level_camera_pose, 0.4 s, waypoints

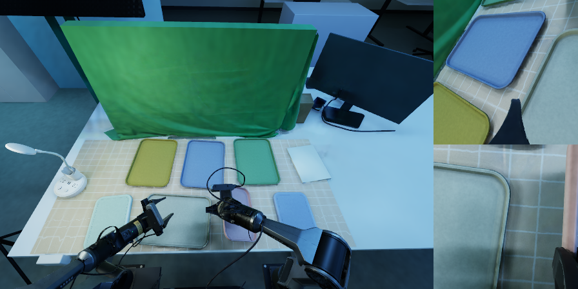R 43 754 272, -4 93 36, 100 2 6, 6. L -189 746 271, 54 48 69, 45 53 -72, 66. Camera 870, 2 78 63, 100 -2 0
R511689318496593536600502506006 L453687318554548569545553428066

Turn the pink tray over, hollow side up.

R513699318512593535599485506000 L437687319532552579555558440065
